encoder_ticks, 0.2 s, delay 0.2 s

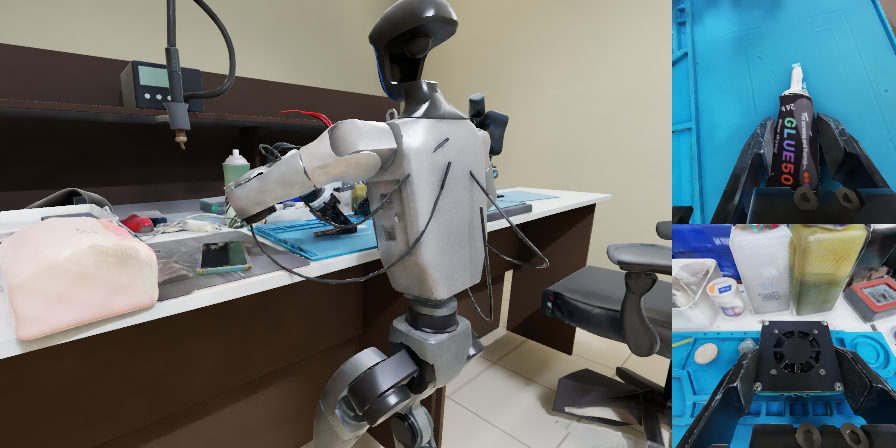R joints -17 -46 1 -27 74 48 -41, 346 -207 28, 86 -3 -50, -4 -100 0, 62. L joints -57 50 -45 -31 -28 52 -60, 206 -6 15, -15 -66 -74, -97 24 -2, 37. Camera -399 493 191, 77 -60 -21, -61 -79 0
1860,1525,2065,1745,2893,2595,1578,62,1405,2617,1534,1700,1726,2636,1366,37

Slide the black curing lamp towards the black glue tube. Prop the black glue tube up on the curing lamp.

1838,1510,2026,1712,2988,2649,1513,55,1350,2621,1579,1689,1683,2695,1334,30
